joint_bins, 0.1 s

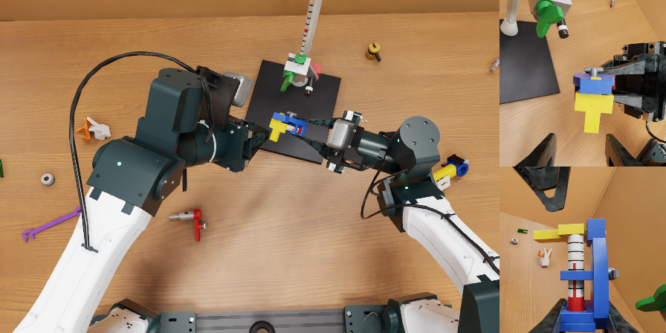R joints 9 81 35 43 -60 -27, 323 -53 270, 36 93 -1, 84 -32 44, 25. L joints -26 77 80 -47 27 -13, 294 24 319, 38 -69 -62, -51 -71 48, 33. Camera 34 43 928, 32 -1 -95, -3 -100 0

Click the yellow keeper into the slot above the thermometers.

128 127 128 127 128 127 0 128 128 128 129 128 128 93
